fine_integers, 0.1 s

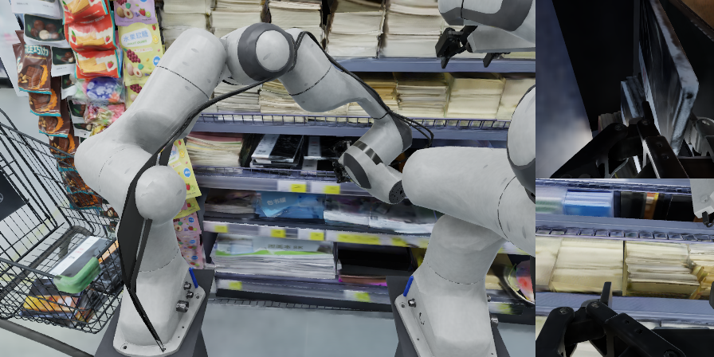R 352 -367 420, 51 -2 -86, 0 100 -2, 88. L 521 -101 73, 88 41 -24, -28 3 -96, 28. Camera -527 -11 732, 81 10 -58, 9 -100 -5
35219,-36662,41995,-65,26022,-239,8751,52100,-10099,7267,-15029,11173,-6892,2815

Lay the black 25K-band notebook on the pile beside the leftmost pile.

35218,-36664,41994,-65,26022,-240,8760,52131,-9999,6826,-15084,11292,-6712,2823
